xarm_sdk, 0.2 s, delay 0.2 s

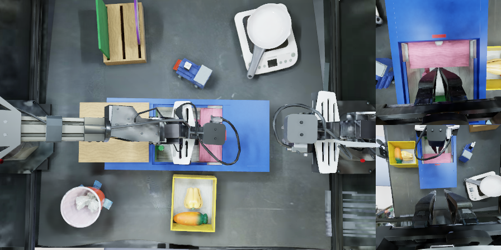R 2 -219 218, 0 45 -89, 100 -2 -1, 21. L 6 -29 61, 0 -43 -90, -100 2 0, 0. Camera -17 -1 848, 6 -1 -100, 0 -100 1
right.set_servo_cartesian([2.3, -219.1, 218.4, -179.1, -27.0, 88.4])
right.set_gripper_position(293)
left.set_servo_cartesian([6.5, -29.5, 61.1, -179.7, -25.5, -91.3])
left.set_gripper_position(0)

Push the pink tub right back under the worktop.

right.set_servo_cartesian([2.3, -219.1, 218.5, -179.1, -27.1, 88.4])
right.set_gripper_position(282)
left.set_servo_cartesian([5.8, -48.4, 66.4, -179.8, -26.4, -91.3])
